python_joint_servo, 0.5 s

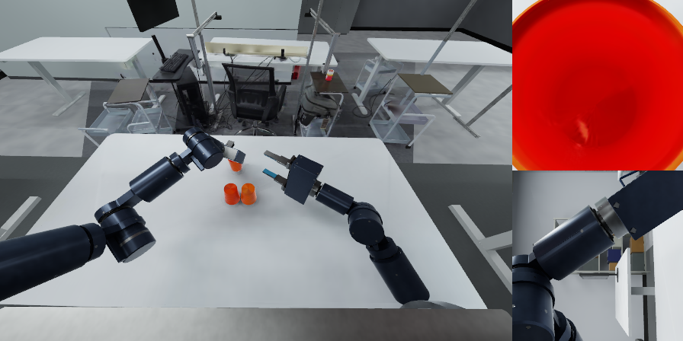R joints 105 -98 57 101 42 -33 -125, 524 -39 242, 57 82 1, 1 0 -100, 83. L joints -128 -105 137 -68 -5 72 -27, 690 94 91, 51 -27 -82, -43 -90 4, 68. Torso joints 471. Base. Head 0 52. Camera 153 0 675, 62 0 -79, 0 -100 1
right.servo_j([1.828, -1.702, 0.996, 1.760, 0.726, -0.579, -2.177])
right.gripper.move(0.083)
left.servo_j([-2.228, -1.839, 2.386, -1.188, -0.083, 1.251, -0.463])
left.gripper.move(0.068)
torso.move(0.471)
base.move(0.000, 0.000, 0.000)
head.move(0.000, 0.907)

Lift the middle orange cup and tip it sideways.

right.gripper.move(0.081)
left.servo_j([-2.190, -1.782, 2.139, -1.473, -0.329, 1.290, -0.508])
left.gripper.move(0.027)
head.move(0.000, 0.905)
